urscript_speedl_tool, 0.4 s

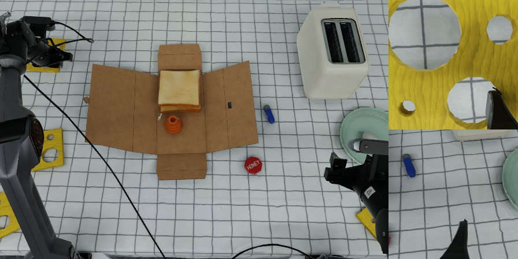R 326 665 215, 7 71 70, 99 0 -10, 65. L -398 794 548, 0 95 32, 100 2 -6, 22. Camera 857, 0 92 39, 100 0 0

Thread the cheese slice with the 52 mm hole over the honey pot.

speedl(in_tool([0.000, 0.000, 0.000, 0.00, 0.00, 0.00]), a=5) # right
rq_move(86) # right
speedl(in_tool([-0.001, 0.006, -0.004, 0.00, -0.01, 0.00]), a=5) # left
rq_move(255) # left
